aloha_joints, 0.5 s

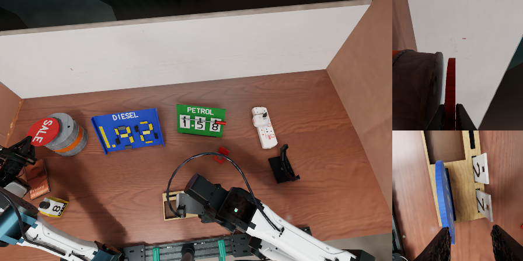R joints 52 63 58 -64 0 -37, 143 -66 177, 21 27 -94, 98 -5 20, 34. L joints 51 134 79 51 68 -92, 449 572 145, 96 -28 -3, 5 6 100, 7. Camera 49 -50 878, 45 -3 -89, -10 -99 -2
[0.884, 2.340, 1.378, 0.898, 1.193, -1.601, 0.07, 0.914, 1.102, 1.009, -1.123, -0.009, -0.645, 0.36]

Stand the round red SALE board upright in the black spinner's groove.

[0.787, 2.078, 1.280, 0.676, 1.174, -1.548, 0.00, 0.959, 1.001, 0.933, -0.964, 0.095, -0.512, 0.41]
